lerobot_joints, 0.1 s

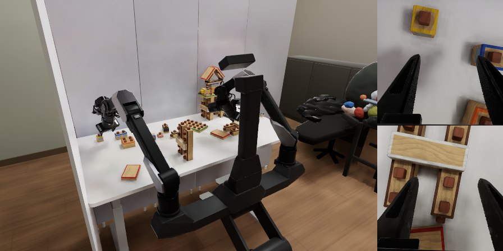R joints 32 125 -90 73 -37 120, 301 -258 76, 8 -64 -76, -99 -16 3, 62. L joints 11 137 -113 25 -4 -5, 560 429 65, 60 5 -80, 22 -97 11, 63. Camera -638 602 613, 79 -45 -41, -49 -87 0
{"right_j1.pos": 32.5, "right_j2.pos": 125.2, "right_j3.pos": -89.9, "right_j4.pos": 73.1, "right_j5.pos": -36.9, "right_j6.pos": 119.7, "right_grip.pos": 63, "left_j1.pos": 11.2, "left_j2.pos": 137.1, "left_j3.pos": -112.5, "left_j4.pos": 25.1, "left_j5.pos": -3.9, "left_j6.pos": -5.5, "left_grip.pos": 64}

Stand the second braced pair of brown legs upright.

{"right_j1.pos": 33.3, "right_j2.pos": 128.5, "right_j3.pos": -91.8, "right_j4.pos": 75.3, "right_j5.pos": -37.1, "right_j6.pos": 124.5, "right_grip.pos": 65, "left_j1.pos": 12.0, "left_j2.pos": 139.0, "left_j3.pos": -112.7, "left_j4.pos": 20.9, "left_j5.pos": -3.5, "left_j6.pos": -2.8, "left_grip.pos": 64}
